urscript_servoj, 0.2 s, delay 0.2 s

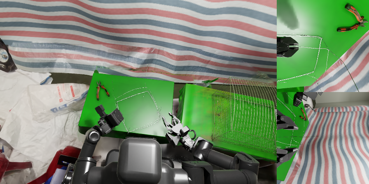R joints -11 -77 72 -120 -40 -36 -25, 370 -178 229, 83 55 -5, 55 -83 1, 44. L joints 13 23 -7 -116 84 35 42, 438 152 81, 68 -28 -68, 25 -77 58, 4. Camera 15 4 1340, 43 0 -90, 2 -100 1
servoj([-0.1937, -1.3450, 1.2566, -2.0948, -0.7025, -0.6324, -0.4300]) # right
rq_move(148) # right
servoj([0.2251, 0.4023, -0.1287, -2.0163, 1.4741, 0.6097, 0.7315]) # left
rq_move(246) # left

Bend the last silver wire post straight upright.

servoj([-0.1774, -1.3668, 1.2659, -2.0992, -0.6896, -0.6570, -0.4342]) # right
rq_move(146) # right
rq_move(255) # left
